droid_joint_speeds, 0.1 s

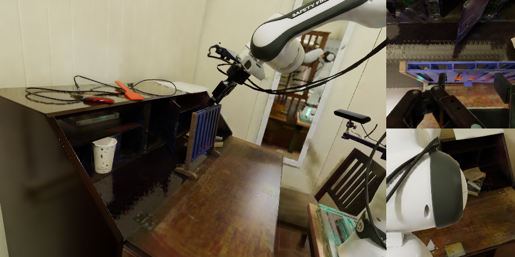R joints -31 -13 14 -138 22 154 150, 557 -156 283, 49 -2 -87, -6 -100 0, 63. Camera 344 588 430, 33 -89 -33, -90 -39 16

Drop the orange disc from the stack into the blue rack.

[0.00, -0.41, -0.08, -0.25, 0.04, -0.16, -0.07, 0.00]
